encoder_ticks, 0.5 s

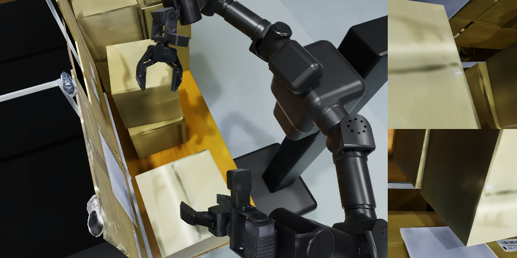R joints 69 -120 -109 -110 -42 44 64, 501 -129 586, 37 60 -71, 90 -3 44, 103. L joints -92 64 -52 -94 28 26 -87, 509 246 582, 27 -65 -71, -92 4 -38, 103. Camera 596 441 1356, -18 -46 -87, -93 36 0
2838,687,811,792,1568,2554,2771,103,1003,2778,1460,981,2368,2346,1055,103

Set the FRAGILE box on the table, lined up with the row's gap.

2935,542,859,818,1515,2510,2564,103,1091,2862,1461,1146,2379,2112,1019,103
